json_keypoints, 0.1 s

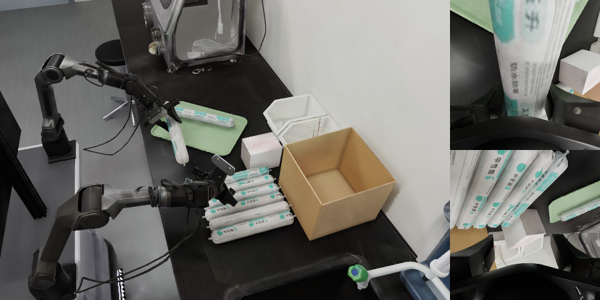R 541 -186 172, 47 62 -63, -56 76 33, 67. L 455 167 151, 53 -23 -82, 82 -9 56, 40. Camera 336 -886 1039, 21 68 -70, 96 -29 0
{"right": {"points": [484.2, -259.9, 247.1, 565.3, -218.7, 157.5, 516.2, -152.4, 186.2]}, "left": {"points": [391.7, 195.1, 249.1, 479.9, 164.9, 167.8, 430.7, 170.0, 134.5]}}

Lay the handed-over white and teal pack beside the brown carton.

{"right": {"points": [466.3, -229.2, 251.5, 541.2, -173.6, 164.1, 481.2, -116.2, 193.5]}, "left": {"points": [386.6, 184.6, 276.3, 481.8, 151.2, 207.2, 449.0, 158.2, 174.5]}}
